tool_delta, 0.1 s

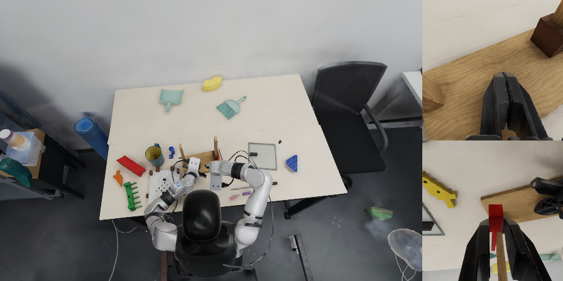R 10 995 387, 2 95 31, -100 -1 8, 14. L -82 1076 464, 25 50 83, 96 0 -29, 0. Camera 1110, -2 88 48, 100 2 0

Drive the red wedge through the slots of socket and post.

R503492528494497482486 L502501500499501500500
